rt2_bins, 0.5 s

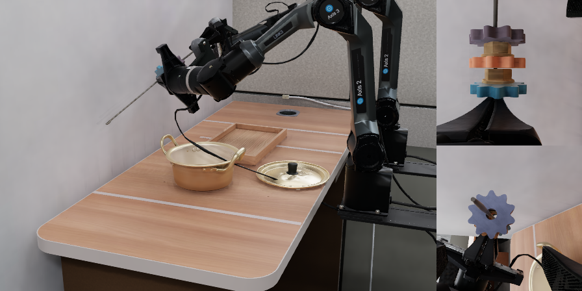R 414 43 237, 56 77 -31, 2 -39 -92, 97. L 466 123 218, 84 -53 -15, -34 -29 -90, 3. Camera -157 1268 484, 37 -87 -31, -92 -39 0

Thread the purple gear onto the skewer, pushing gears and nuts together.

0 78 101 121 122 141 124 0 138 104 121 119 152 153 255
